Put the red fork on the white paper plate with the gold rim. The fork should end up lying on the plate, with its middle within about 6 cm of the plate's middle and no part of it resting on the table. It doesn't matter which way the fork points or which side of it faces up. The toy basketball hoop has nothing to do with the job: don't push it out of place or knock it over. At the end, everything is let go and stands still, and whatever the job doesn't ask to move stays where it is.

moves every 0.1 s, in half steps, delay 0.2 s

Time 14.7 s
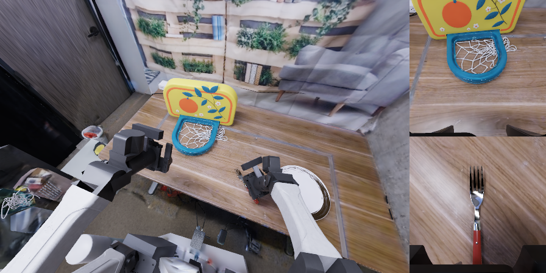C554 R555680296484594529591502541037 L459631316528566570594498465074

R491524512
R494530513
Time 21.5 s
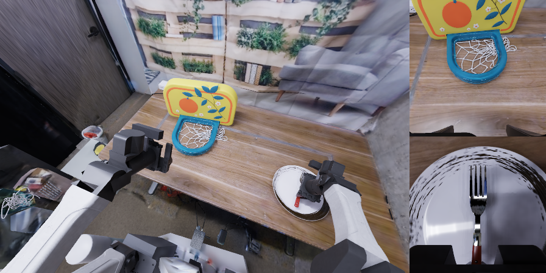C554 R608681294516594529585501447012 L459631316528566570594498465074

R497502497
hold
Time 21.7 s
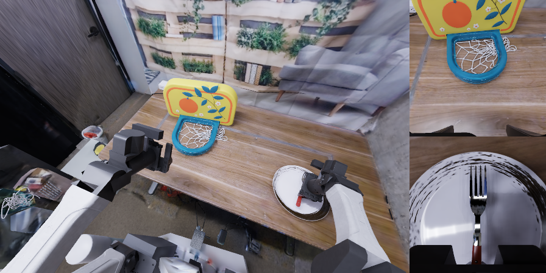C554 R609681294517594528584501446012 L459631316528566570594498465074

hold
hold
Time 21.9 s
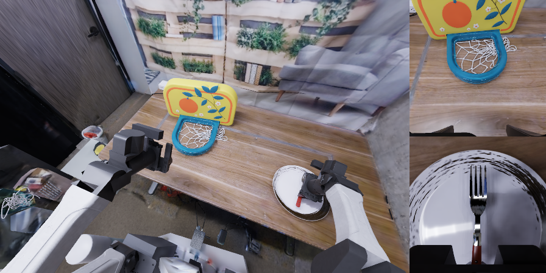C554 R608681294517595528584501446012 L459631316528566570594498465074

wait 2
R499514503
R501528502502498499490
R498532501
R493536492
R488534485495498504490
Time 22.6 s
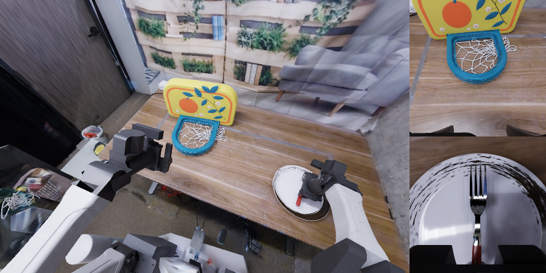C554 R610682296518593530584501446012 L459631316528566570594498465074

R491528488
R492524490497498503514
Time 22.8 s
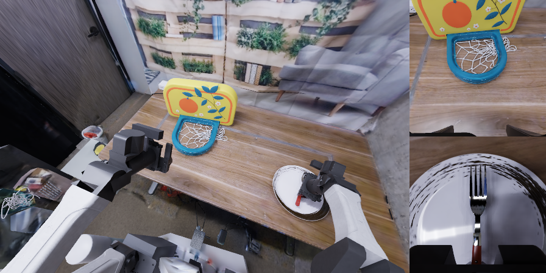C554 R609683295518594530584501446012 L459631316528566570594498465074

R492522490497498503512
R491520488497498503511
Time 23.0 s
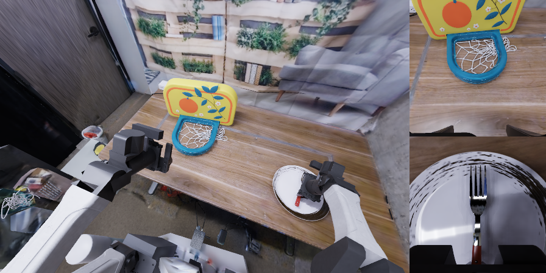C554 R609683295518594530584501446012 L459631316528566570594498465074

R491520488
R491520488
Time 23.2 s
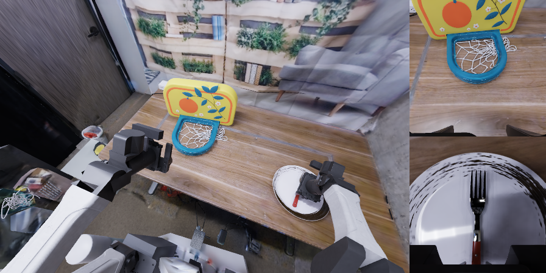C554 R610683295518594530584501446021 L459631316528566570594498465074

R492514490
R496508495
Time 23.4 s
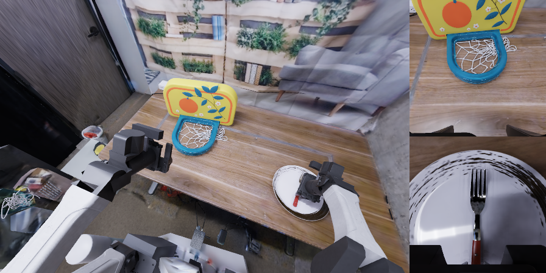C554 R609685295518594529584501446022 L459631316528566570594498465074

R499504498
R500482500
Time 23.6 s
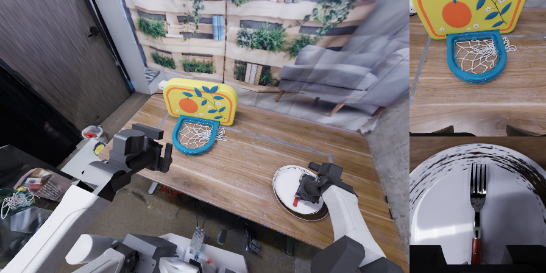C554 R608686294517594528584501446022 L459631316528566570594498465074

R499462498
R494422489500500500532
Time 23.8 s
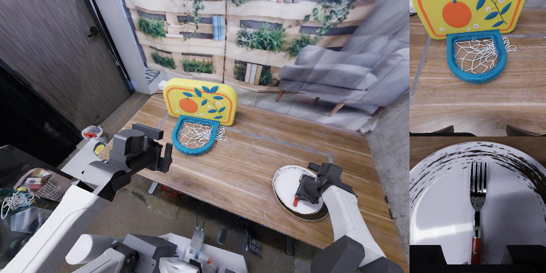C554 R608686294517594528584501446022 L459631316528566570594498465074

R495382491505500496532
R494360489512500491538
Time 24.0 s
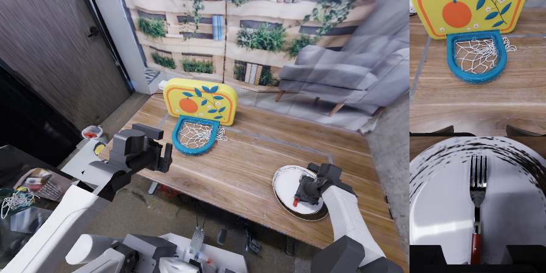C554 R606686290514596523584501446036 L459631316528566570594498465074

R490350484517500489518
R495376493519500489509
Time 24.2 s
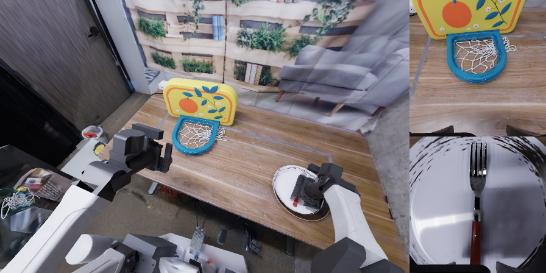C554 R605680288512597520584501446066 L459631316528566570594498465074

R503414501516500490500
R503450503511500494500
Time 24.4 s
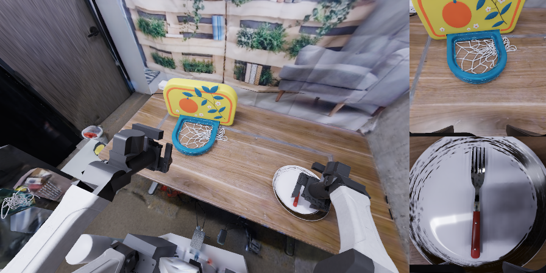C554 R604671287515596524584501446075 L459631316528566570594498465074

R501466502505500496500
R501466502505500496500
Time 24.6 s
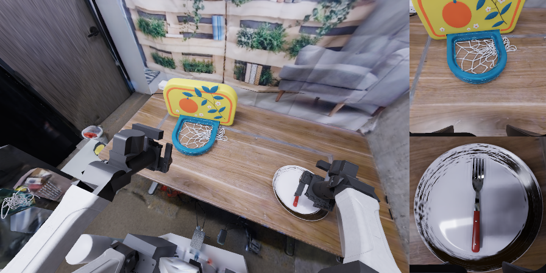C554 R604669287516595526584501446074 L459631316528566570594498465074

R503466501507500495500
R505466507509500495500
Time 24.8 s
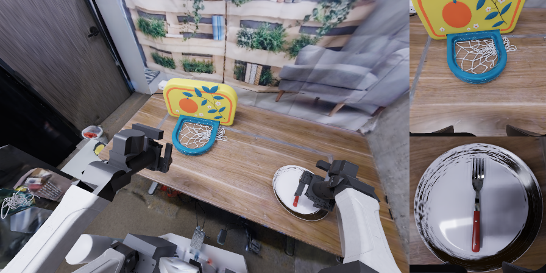C554 R604669286515596525584501446074 L459631316528566570594498465074

R504466505507500495500
R504474505505500496500
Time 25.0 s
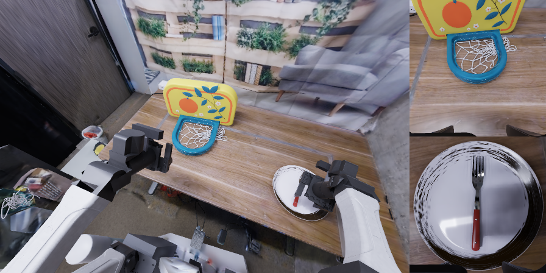C554 R604668287515595526584501446074 L459631316528566570594498465074

R503484503
R501496502
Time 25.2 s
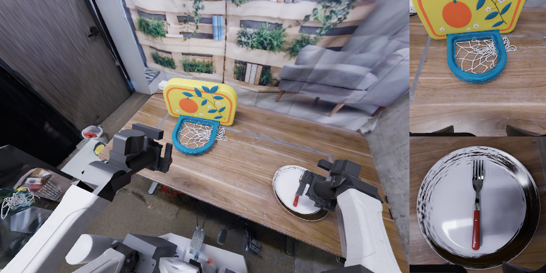C554 R604665287517595528584501446074 L459631316528566570594498465074

hold
hold
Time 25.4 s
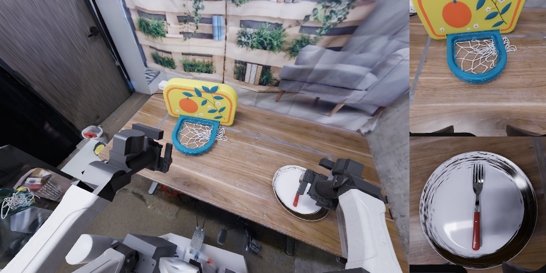C554 R604664287517594528584501446074 L459631316528566570594498465074

hold
hold
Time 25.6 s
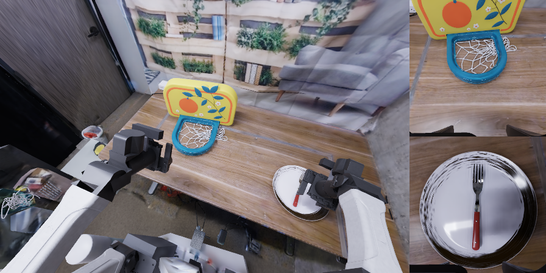C554 R604664287517594528584501446074 L459631316528566570594498465074

hold
hold
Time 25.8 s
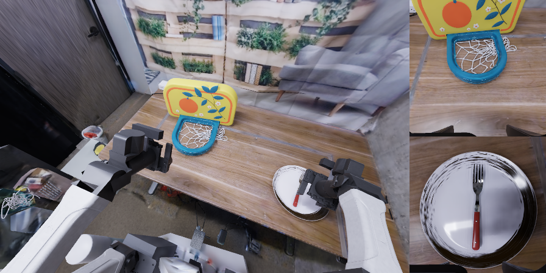C554 R604664287517594528584501446074 L459631316528566570594498465074

hold
hold
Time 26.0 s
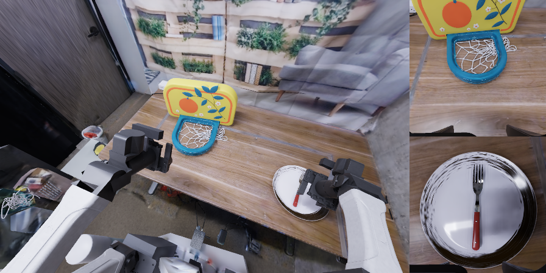C554 R604664287517594528584501446074 L459631316528566570594498465074

hold
hold
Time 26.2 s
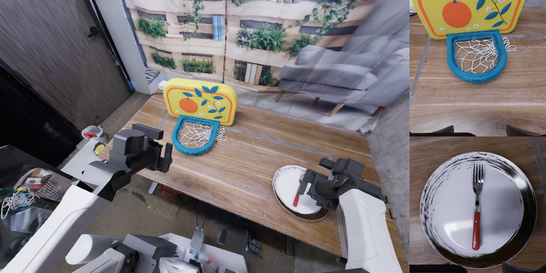C554 R604664287517594528584501446074 L459631316528566570594498465074

hold
hold
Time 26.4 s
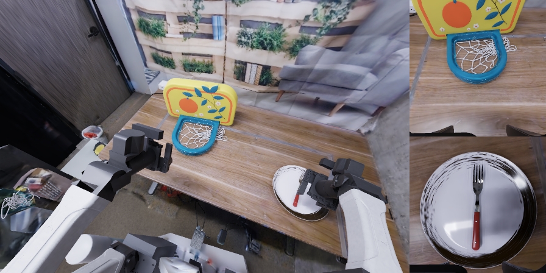C554 R604664287517594528584501446074 L459631316528566570594498465074

done
